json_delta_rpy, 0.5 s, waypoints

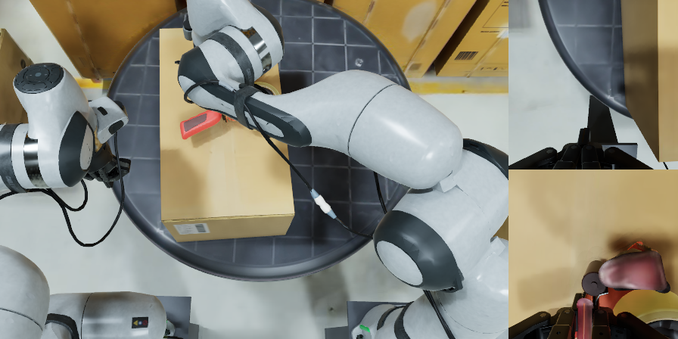R 486 106 283, -1 0 -100, 19 -98 0, 16. L 286 338 271, -11 -1 -99, 0 -100 1, 0. Camera -15 32 1179, 35 0 -94, 3 -100 1

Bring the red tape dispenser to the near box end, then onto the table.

{"right": {"position": {"x": -138.1, "y": 21.3, "z": 13.7}, "rotation": {"roll": -0.2, "pitch": -0.4, "yaw": 42.0}, "grip": 0.00}, "left": {"position": {"x": 0.0, "y": 0.3, "z": 0.0}, "rotation": {"roll": 0.0, "pitch": -0.1, "yaw": 0.1}}}
